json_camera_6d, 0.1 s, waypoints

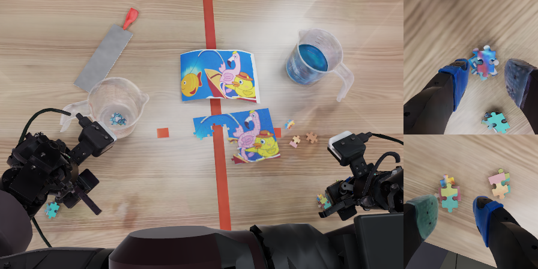R 240 102 872, -26 12 96, 86 -42 29, 26. L -215 74 830, -1 18 98, 69 71 -12, 26. Camera 853, 17 -32 -93
{"right": {"position": [0.240, 0.102, 0.872], "rotation": [-0.436, -0.900, -0.005, 0.861, -0.418, 0.291], "gripper": 0.026}, "left": {"position": [-0.215, 0.074, 0.830], "rotation": [0.720, -0.681, 0.133, 0.694, 0.710, -0.118], "gripper": 0.026}}

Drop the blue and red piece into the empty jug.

{"right": {"position": [0.242, 0.109, 0.868], "rotation": [-0.419, -0.908, 0.002, 0.871, -0.401, 0.284], "gripper": 0.027}, "left": {"position": [-0.214, 0.074, 0.830], "rotation": [0.722, -0.678, 0.135, 0.691, 0.712, -0.121], "gripper": 0.026}}
